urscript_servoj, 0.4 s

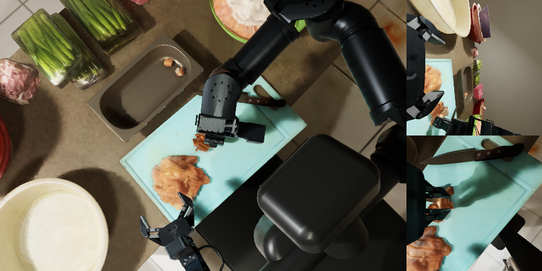R joints -86 -24 112 -107 31 -37 62, 294 -22 37, 1 0 -100, -61 80 -1, 26. L joints 70 12 6 -151 9 4 -2, 260 222 139, 96 -16 -24, -17 -99 -1, 107. Camera 206 108 1012, 11 -11 -99, -68 -73 0
servoj([-1.4958, -0.4184, 1.9531, -1.8751, 0.5344, -0.6513, 1.0876]) # right
rq_move(192) # right
servoj([1.2302, 0.2179, 0.1090, -2.6383, 0.1514, 0.0687, -0.0317]) # left
rq_move(0) # left

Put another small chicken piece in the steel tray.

rq_move(222) # right
